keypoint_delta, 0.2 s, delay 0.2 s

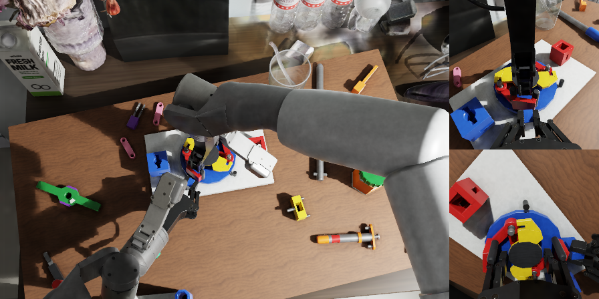R -35 929 305, -1 100 0, -48 -1 -88, 51. L -68 935 243, 41 50 77, 88 0 -47, 12. Camera 1042, 0 95 32, 100 0 0

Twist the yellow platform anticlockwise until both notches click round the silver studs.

R499491501504499497501501509 L500500500489500506510500494
